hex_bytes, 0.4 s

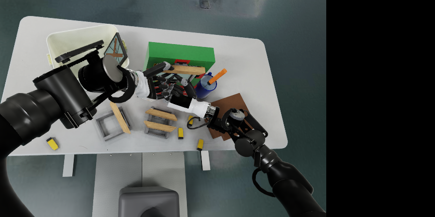R 151 570 314, -25 -19 95, -75 66 -6, 0, tips -61 130 171, -70 155 189, -67 123 143, -86 121 132, -107 126 124. L 128 502 292, 77 -3 64, 1 100 3, 18, tips 31 116 190, 33 172 200, 40 128 150, 61 130 141, 82 136 135. Camera 748, 19 93 31, 98 -20 0

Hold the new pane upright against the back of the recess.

800800800800800800FFF8008008008008008008008008008008008008008008007B27FC83D800800800FFF800800800800800800800800800800800800800800800
